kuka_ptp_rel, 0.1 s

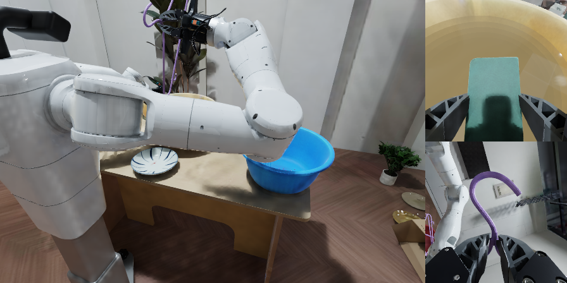R joints -23 -22 43 -103 53 -42 48, 376 -83 582, -2 99 14, 34 -12 93, 14. L joints 4 -53 13 -77 -99 30 9, 614 81 155, 54 -38 -75, -52 -85 6, 58. Camera -286 -516 637, 79 33 -51, 38 -92 0

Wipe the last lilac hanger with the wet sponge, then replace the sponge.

R: GRIP(0.0)
L: PTP_REL {A1 -0.50, A2 1.91, A3 -0.48, A4 -1.13, A5 0.41, A6 -0.89, A7 -3.06}
L: GRIP(17.1)
